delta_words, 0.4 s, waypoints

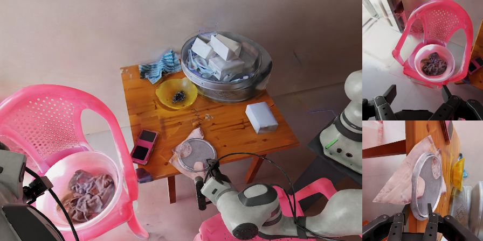R 113 936 481, -20 49 85, -12 -87 48, 38. L -334 536 186, -32 87 37, 75 -1 66, 88. Camera 947, 0 80 60, 100 0 0

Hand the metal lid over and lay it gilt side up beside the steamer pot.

R right 1 down 1 near 2 tipaway 0 close 38
